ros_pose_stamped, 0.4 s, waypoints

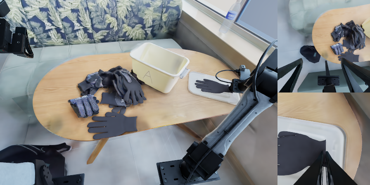R 366 -639 23, 60 -13 -79, -24 -97 -2, 9. L 270 277 319, 49 2 -87, 1 -100 -2, 98. Camera -92 5 544, 66 -16 -74, -15 -99 8
right_pose: {position: {x: 0.3659, y: -0.6393, z: 0.0231}, orientation: {x: 0.939, y: -0.117, z: 0.323, w: 0.030}}
right_gripper: {position: 0.0087}
left_pose: {position: {x: 0.2703, y: 0.2769, z: 0.3188}, orientation: {x: -0.968, y: -0.004, z: -0.252, w: 0.010}}
left_gripper: {position: 0.0981}

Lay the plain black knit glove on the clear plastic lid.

right_pose: {position: {x: 0.3644, y: -0.6465, z: 0.0255}, orientation: {x: 0.936, y: -0.116, z: 0.331, w: 0.034}}
right_gripper: {position: 0.0027}
left_pose: {position: {x: 0.2703, y: 0.2769, z: 0.3191}, orientation: {x: -0.968, y: -0.004, z: -0.252, w: 0.010}}
left_gripper: {position: 0.0982}
